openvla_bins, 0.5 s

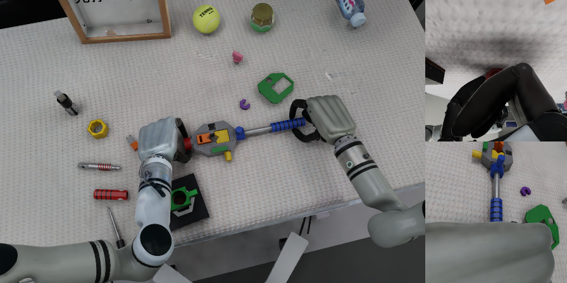R 184 -41 815, -71 18 68, -21 -98 4, 20, tips -15 98 107, -32 116 133, -29 87 77, -41 86 60, -60 81 54. L -57 7 794, 69 9 72, -21 -93 32, 28, tips 16 95 111, 42 118 138, 36 84 80, 49 85 63, 64 81 53. Camera 770, 0 -32 -95

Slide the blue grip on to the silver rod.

102 133 126 129 128 130 0 128 128 128 128 128 128 128 128 128 128 128 128 128 128 128 129 129 128 128 129 128 0 128 128 128 128 128 128 128 128 128 128 128 128 128 128 128
